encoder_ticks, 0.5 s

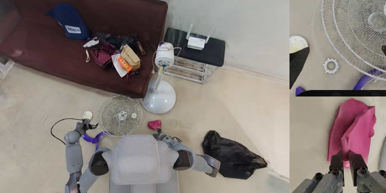R joints -84 45 -18 106 -48 -31 -17, 220 -153 61, 48 19 -86, 85 15 51, 10. L joints 105 -54 -66 -106 -11 34 49, 301 454 230, 53 -22 -82, -37 -93 1, 101. Camera 72 -32 1556, 33 0 -95, -4 -100 -1
1095,2556,1844,3259,1506,1696,1855,10,3248,1436,1300,845,1928,2434,2602,101

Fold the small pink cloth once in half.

1075,2569,1870,3256,1485,1709,1838,5,3248,1436,1300,845,1928,2434,2602,101
